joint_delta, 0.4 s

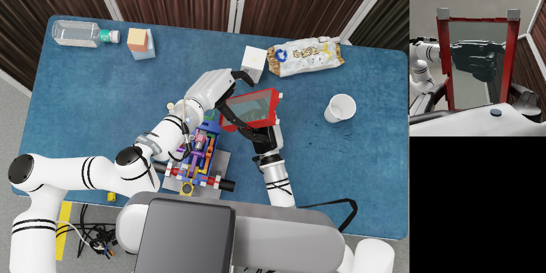R joints 33 -106 23 -77 97 -62 -91, 451 -81 257, 14 68 72, 99 -6 -13, 78, tips -9 54 131, -9 148 137, -15 88 81, -33 87 76, -52 92 73. L joints -68 -96 -77 -105 -27 70 79, 456 -79 310, -12 -80 -58, 99 -5 -14, 90, tips -8 45 138, -8 151 147, 6 89 89, 23 90 84, 42 97 82. Camera 197 -20 1105, 21 3 -98, 13 -99 0

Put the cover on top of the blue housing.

R500500500500500500500455t500500500i500500500r500500500 L491484510508518501492506t500500500i500500500
